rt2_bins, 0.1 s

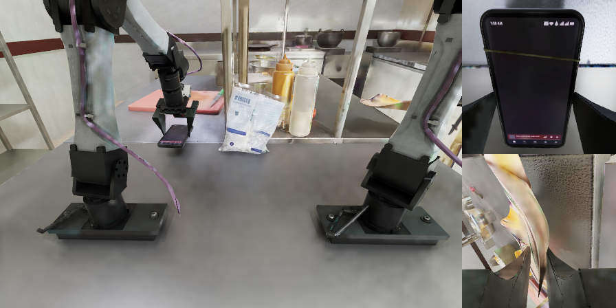R 349 -536 132, 74 -24 -63, -61 19 -77, 15. L 362 212 31, 27 2 -96, -3 -100 -3, 81. Camera -318 4 339, 86 4 -50, 3 -100 -2

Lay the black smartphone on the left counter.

0 138 131 124 126 123 131 255 139 130 128 128 129 129 139
